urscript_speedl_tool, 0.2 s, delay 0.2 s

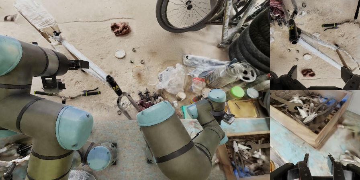R 559 834 95, 42 82 -39, -76 8 -65, 42. L -235 443 284, 1 87 49, -100 3 -3, 88. Camera 1135, 3 93 38, 100 -3 0

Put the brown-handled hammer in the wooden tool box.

speedl(in_tool([-0.531, -0.083, 0.082, 0.10, -0.86, 0.05]), a=5) # right
rq_move(132) # right
speedl(in_tool([0.000, 0.000, 0.000, 0.00, 0.00, 0.00]), a=5) # left
rq_move(0) # left
